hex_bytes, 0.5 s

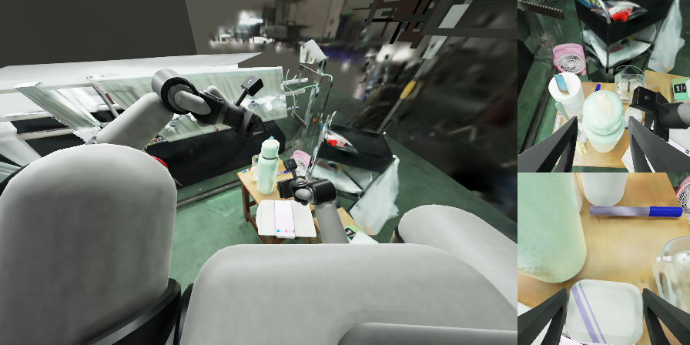R 123 489 404, -24 71 66, 94 1 33, 63. L 7 227 424, 69 56 46, 55 0 -83, 44. Base. Camera 556, 1 71 70, 100 -2 0

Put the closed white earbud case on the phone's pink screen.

6CC69467BB287FF51B59E800800800800800800802800800800
